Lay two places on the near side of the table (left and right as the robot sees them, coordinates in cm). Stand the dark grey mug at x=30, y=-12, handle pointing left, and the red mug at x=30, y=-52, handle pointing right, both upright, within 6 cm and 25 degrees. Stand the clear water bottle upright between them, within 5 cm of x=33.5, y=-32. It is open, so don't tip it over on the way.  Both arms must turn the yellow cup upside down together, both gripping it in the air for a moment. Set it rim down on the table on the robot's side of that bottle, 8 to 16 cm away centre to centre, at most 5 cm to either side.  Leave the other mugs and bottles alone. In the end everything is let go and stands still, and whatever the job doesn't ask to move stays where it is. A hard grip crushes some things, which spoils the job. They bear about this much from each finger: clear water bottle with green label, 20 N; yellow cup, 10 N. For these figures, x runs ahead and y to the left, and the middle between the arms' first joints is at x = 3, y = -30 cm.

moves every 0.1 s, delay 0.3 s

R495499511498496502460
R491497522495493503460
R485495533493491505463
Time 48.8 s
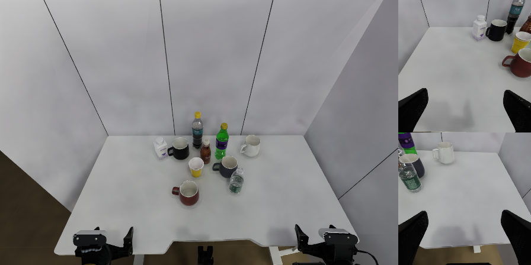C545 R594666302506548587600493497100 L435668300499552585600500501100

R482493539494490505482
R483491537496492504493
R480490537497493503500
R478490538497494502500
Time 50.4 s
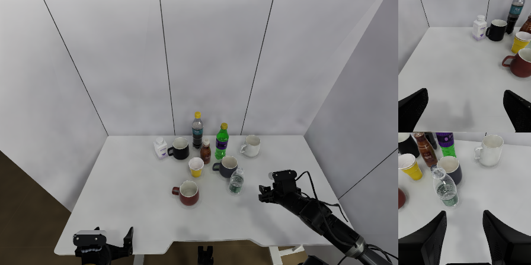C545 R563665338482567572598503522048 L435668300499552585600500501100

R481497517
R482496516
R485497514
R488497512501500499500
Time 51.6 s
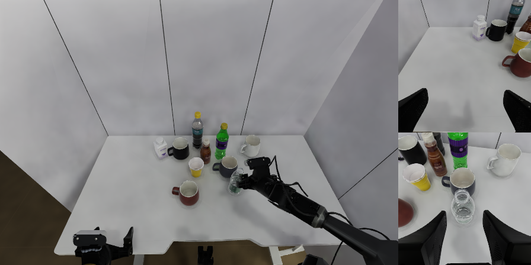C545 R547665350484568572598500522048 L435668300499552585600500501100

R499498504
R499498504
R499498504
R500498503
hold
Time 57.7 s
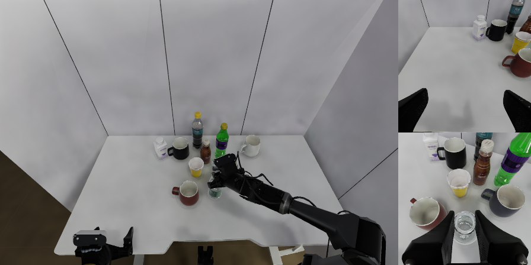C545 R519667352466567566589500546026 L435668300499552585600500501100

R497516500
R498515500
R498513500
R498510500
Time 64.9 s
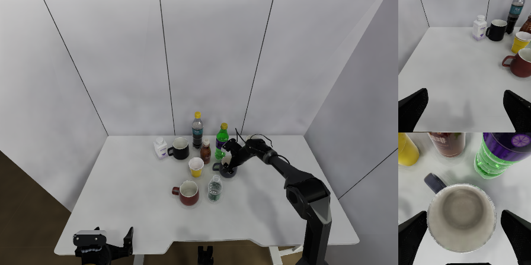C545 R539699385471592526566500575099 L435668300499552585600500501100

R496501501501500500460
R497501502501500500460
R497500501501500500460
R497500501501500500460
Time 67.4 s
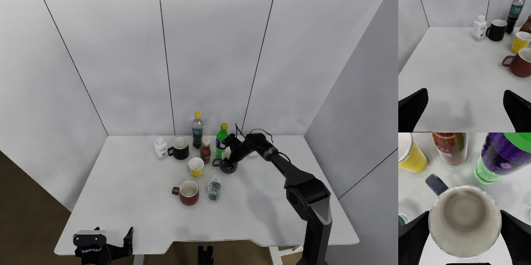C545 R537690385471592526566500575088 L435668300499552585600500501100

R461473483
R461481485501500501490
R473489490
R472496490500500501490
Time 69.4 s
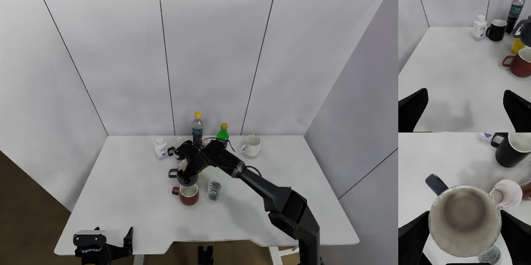C545 R488669354464589528562500579088 L435668300499552585600500501100

R471507479501499501490
R468509477501500501490
R474508482
R474515484
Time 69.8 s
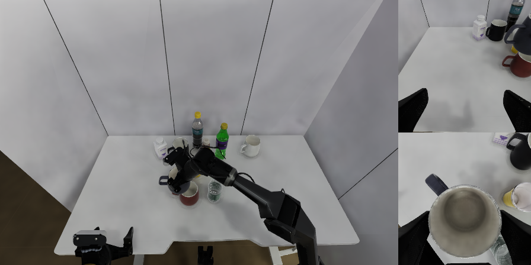C545 R481669346462589527561501579088 L435668300499552585600500501100

R473522486499501500490
R475522490
R476529493499501498490
R477534494500501497490
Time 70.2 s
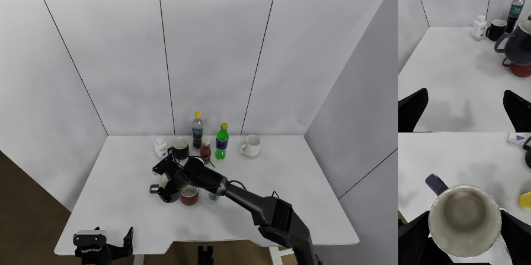C545 R472672338463589527561502579088 L435668300499552585600500501100

R479537496500502496490
R484531497500502497490
R489528499
R492525501
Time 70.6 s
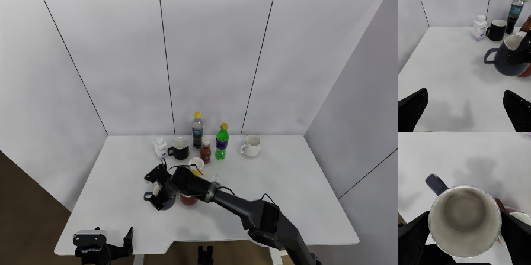C545 R466681335465590525562502579088 L435668300499552585600500501100

R493523503501500500490
R495523503
R496522502
R497520502
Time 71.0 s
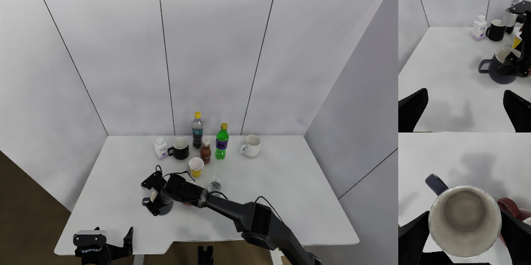C545 R463689334468591525563501577088 L435668300499552585600500501100

R497518502
R497517502
R497517502
R497517501
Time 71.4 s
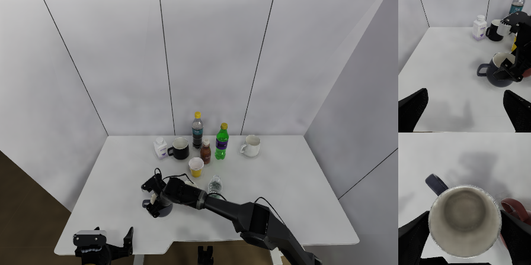C545 R463693334468591525563501577088 L435668300499552585600500501100

R497515501
R498512501
R498509501
R498508501
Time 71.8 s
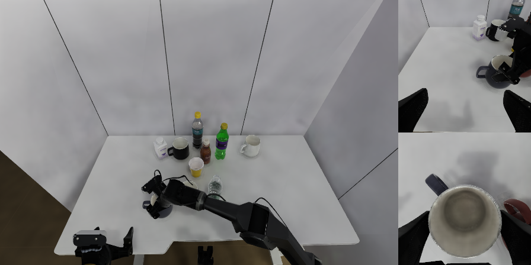C545 R463696334468591525563501577088 L435668300499552585600500501100

R498508501
R498508501
R499507500
R499505500
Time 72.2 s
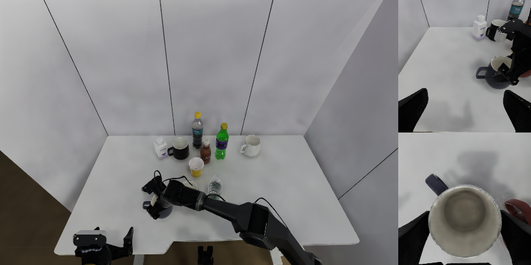C545 R462697334468591525563501577088 L435668300499552585600500501100

R500502500
hold
hold
hold
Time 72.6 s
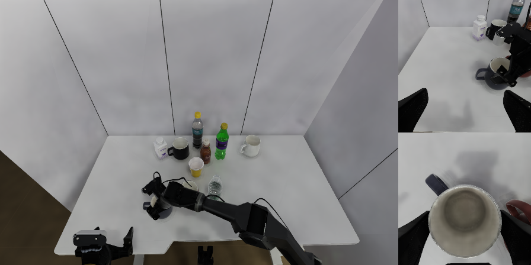C545 R462699334468591526563500578088 L435668300499552585600500501100

R501501500500501499514
R501503499500501498513
R506488495500500498511
R512476490
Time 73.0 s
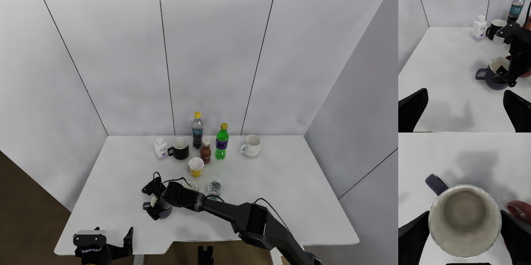C545 R462699334468591526563500578088 L435668300499552585600500501100

R518468487498500497500
R521466487498500497500
R519479491497499496500
R516491495496498496500
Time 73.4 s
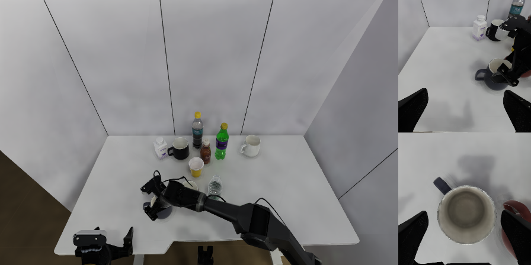C545 R462693334467590527563500578099 L435668300499552585600500501100

R519499502495492494500
R524500507495488494500
R533502515496482492500
R538506518497478492500
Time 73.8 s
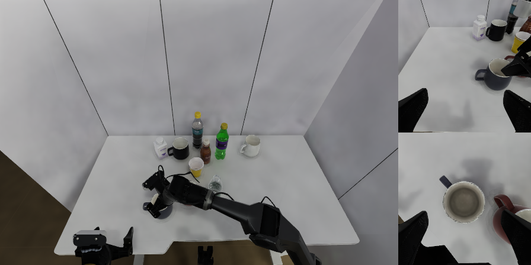C545 R466683332466590527562500579099 L435668300499552585600500501100

R540512518497475491500
R540515516498474491500
R537515514498475492500
R533514510498478493500
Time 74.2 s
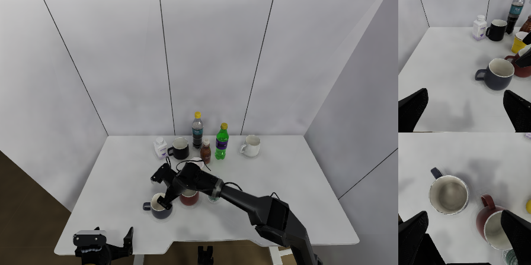C545 R476680340465592519543498590099 L435668300499552585600500501100

R528513507498481494500
R520512500497487496500
R517511498496490496500
R516511498496491497500
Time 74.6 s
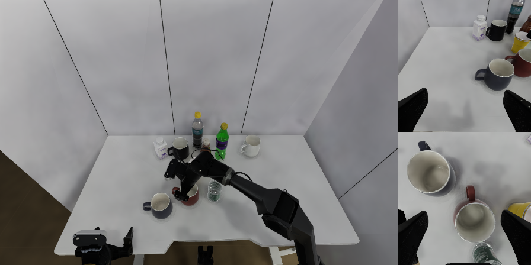C545 R484682346465593514523494597099 L435668300499552585600500501100

R515510499496491497500
R515511499496492497500
R513510498496493497500
R513510497496493497500
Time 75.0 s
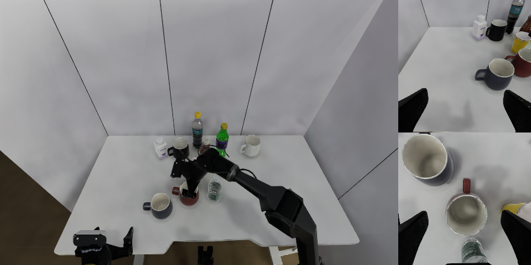C545 R489682349465593511510492599099 L435668300499552585600500501100

R513510497496493497500
R512510496495494497500
R510510495495496497500
R508510493494497497500
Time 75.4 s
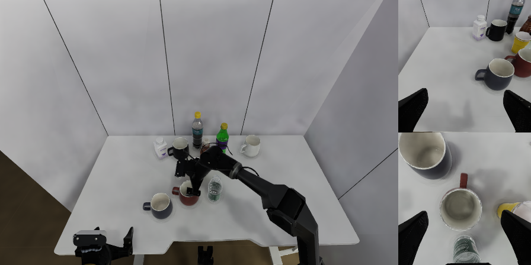C545 R491683350465593510505491599099 L435668300499552585600500501100

R506509492494498497500
R506509491494498497500
R505509492495499498500
R505508493495499498500
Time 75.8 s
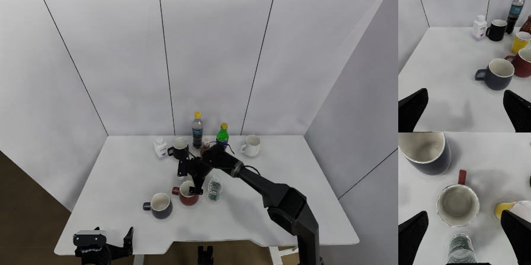C545 R493683351465593509501490600099 L435668300499552585600500501100

R504507494495499498500
R503505496497499498500
R501504498
R500503500
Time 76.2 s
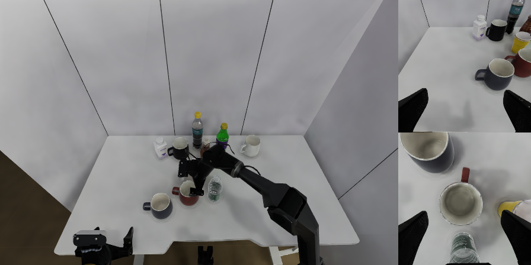C545 R494684350466594506500494600099 L435668300499552585600500501100

R499503500
R499503500
R499502500
hold
hold
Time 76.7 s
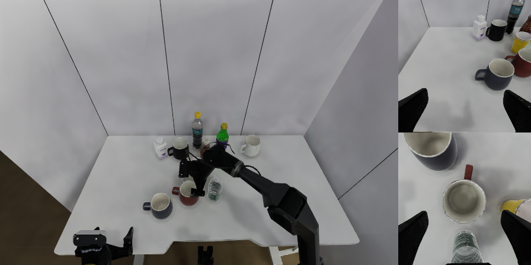C545 R494684349467594505500495600099 L435668300499552585600500501100

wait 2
R496512501498500499500
R491524502497499497500
R489531502496499496500
R489530501497499497500
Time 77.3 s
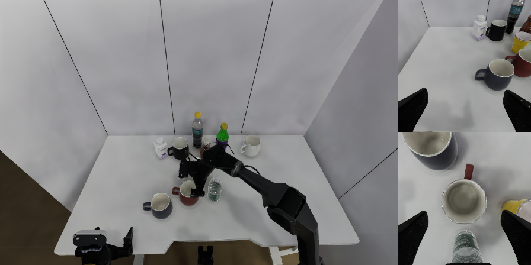C545 R494685349467594504500495600099 L435668300499552585600500501100

R490523499
R491518500
R492511502
R494508501
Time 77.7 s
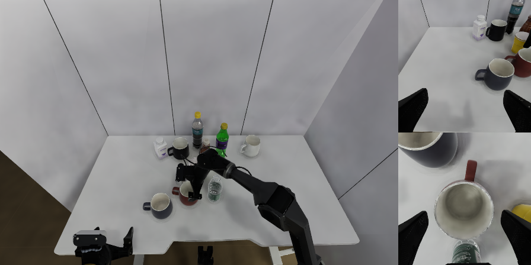C545 R492696350472596499499500600099 L435668300499552585600500501100

R496506500
R497505499
R498504499500500501460
R498503499500500500460
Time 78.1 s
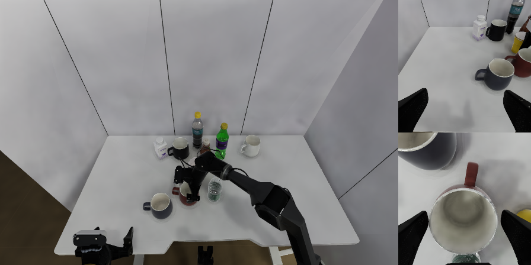C545 R490699350472596500498500600099 L435668300499552585600500501100

R498502500500500500460
R498502500500500500460
R498502500500500500460
R499497500
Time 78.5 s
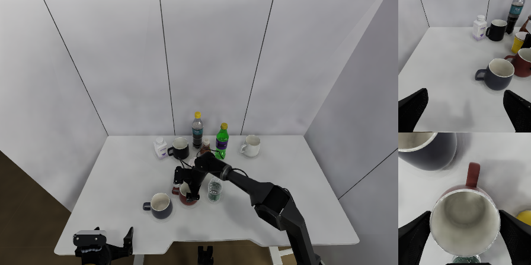C545 R490699350472596500498500600087 L435668300499552585600500501100

R499492500
R499480499502501502490
R499467499503501504490
R499469499503501504490
R499471501504501504490
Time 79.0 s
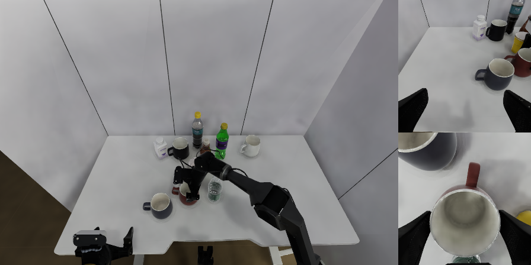C545 R490699350472596499498500600087 L435668300499552585600500501100

R498473503504501504490
R498476503504501504490
R498477503504501504490
R498477503504501504490
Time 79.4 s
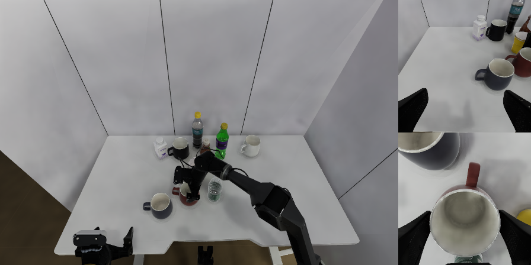C545 R490698349473596499498501600087 L435668300499552585600500501100

R498480503503501503490
R499487502502500502490
R500495501
hold
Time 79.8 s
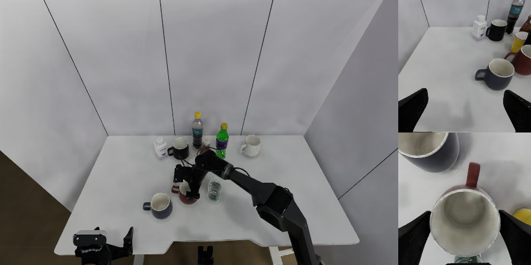C545 R490694349470595501499499600087 L435668300499552585600500501100

hold
hold
R503495492500505499490
R506488484499511499490
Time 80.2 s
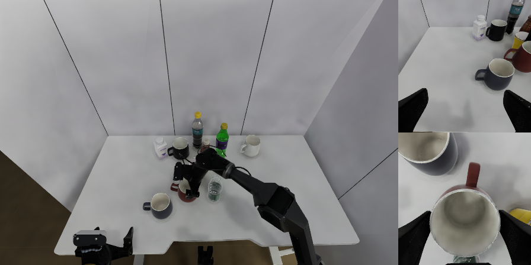C545 R489692349469595502499498600087 L435668300499552585600500501100

R511482474498518499490
R513479469498522499490
R517480468498525499490
R519482468499526500490
R523486471499526500490
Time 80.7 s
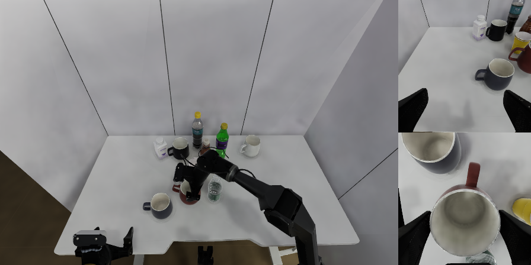C545 R492687344471596505511498599087 L435668300499552585600500501100

R525489473499526501490
R527493475499527501490
R529495477499527501490
R530498479499527501490
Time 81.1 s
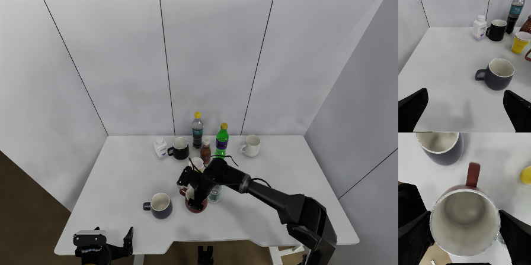C545 R501679331475596512541499591087 L435668300499552585600500501100

R531499481499526501490
R531501483499526501490
R531503485498526501490
R532505489498526500490
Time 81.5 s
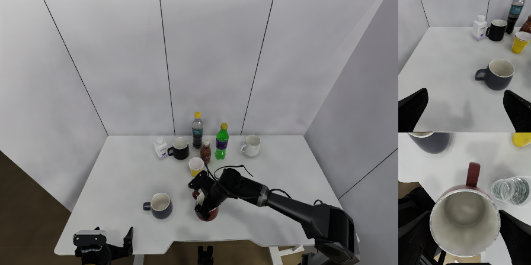C545 R510676324479596517563500577087 L435668300499552585600500501100

R533507492499526499490
R533510498499526498490
R533511502500526498490
R532513507500526498490
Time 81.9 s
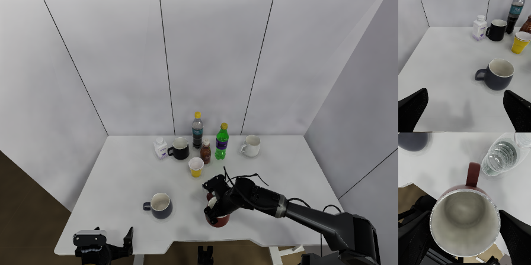C545 R521675319483596522585503553087 L435668300499552585600500501100

R531514510500526497490
R531514514500527497490
R531514515501527497490
R532514516501527497490
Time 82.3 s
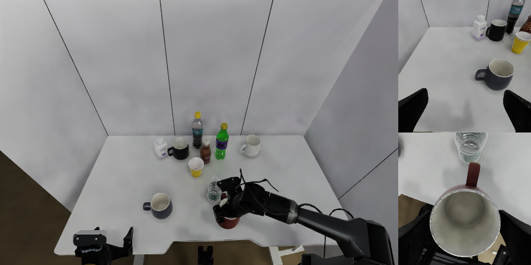C545 R530677319489596525596503528087 L435668300499552585600500501100

R532514516500526497490
R531514517500526497490
R531514517500526498490
R530514516500526498490
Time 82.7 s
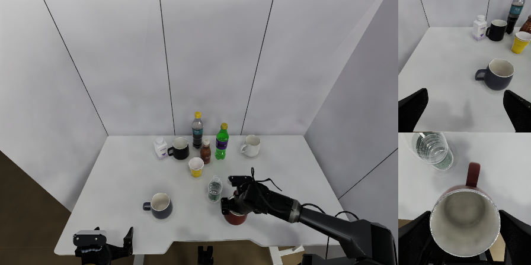C545 R537679323497596528600503502087 L435668300499552585600500501100

R530514516500526498490
R529513516500526498490
R529513516500526498490
R528514515499526498490
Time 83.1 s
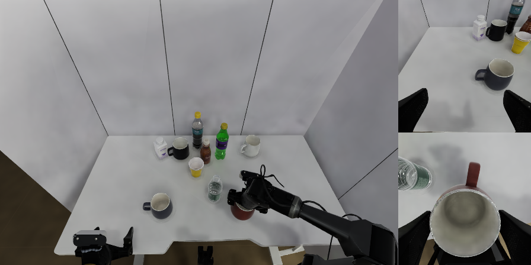C545 R546682328504596528596504473087 L435668300499552585600500501100

R528515514499526498490
R527514513499526498490
R527514513499526499490
R526514513499526499490
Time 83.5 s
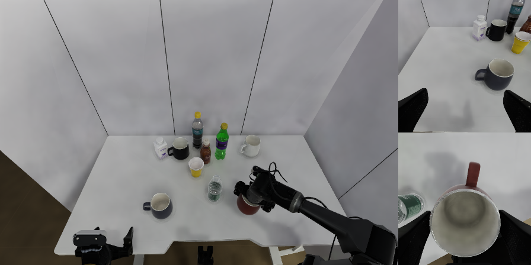C545 R553683333510596527584507447087 L435668300499552585600500501100

R524513512499526499490
R522513512499525500490
R521513512499525500490
R519516512498524499490
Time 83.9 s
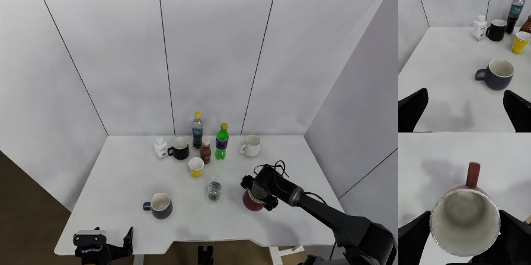C545 R560685337515596524565509425087 L435668300499552585600500501100

R516519510497523499490
R511522507495516497490
R507523504495510496490
R504522502495505496490
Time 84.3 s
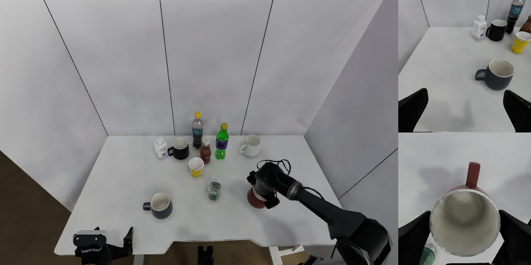C545 R566687341519596520542510410087 L435668300499552585600500501100

R504519501495504496490
R504518501495503496490
R505517500495502496490
R505517500496502496490
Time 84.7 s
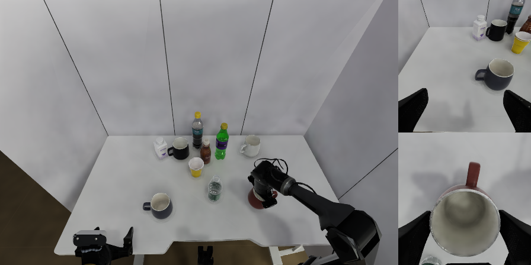C545 R567692342523596514532506406087 L435668300499552585600500501100

R505516500496502496490
R505515500496502496490
R506512499496501496490
R506510499497501497490
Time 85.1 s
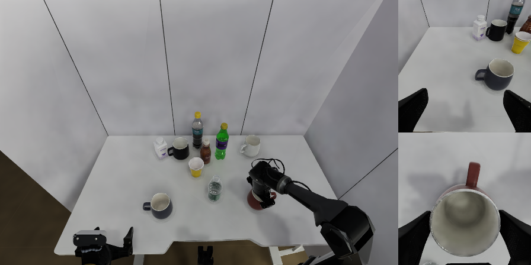C545 R566695342524596512531504405087 L435668300499552585600500501100

R506508499498501497490
R506508499498501497490
R506508499497501497490
R506508499497500497490
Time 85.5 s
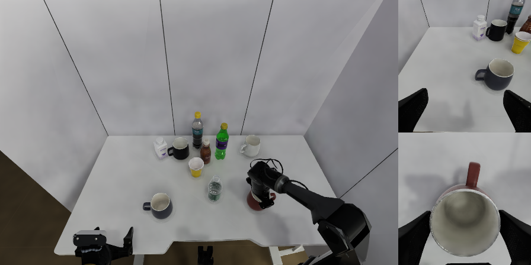C545 R566697342525596510530502405087 L435668300499552585600500501100

R505507499498500497490
R504504498
R503503498
R501502498
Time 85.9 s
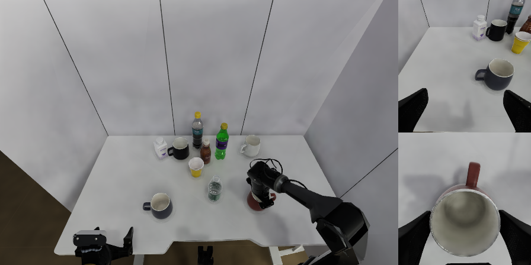C545 R567698343526596509529501404087 L435668300499552585600500501100

hold
hold
hold
R500501499499500500514
